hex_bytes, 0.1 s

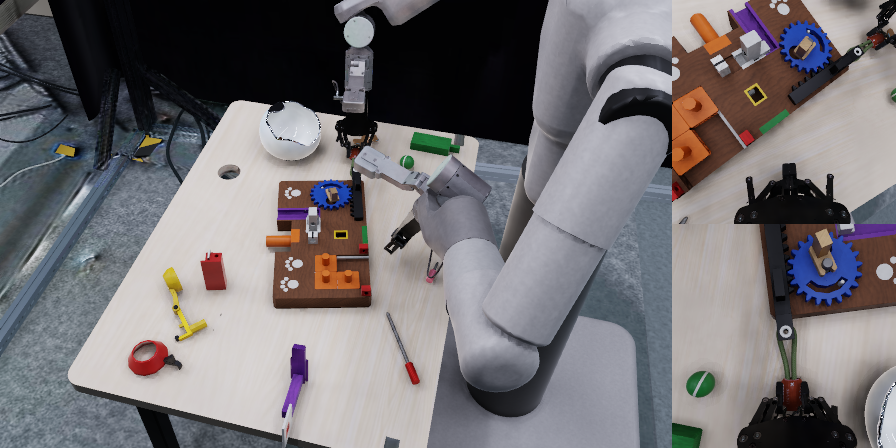R 42 953 1130, -3 92 -40, -100 1 9, 21. L 115 925 857, -29 87 41, 55 -20 81, 0. Camera 984, 0 72 69, 100 0 0

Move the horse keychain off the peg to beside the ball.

80080080080080080084A800800800800800800FF2
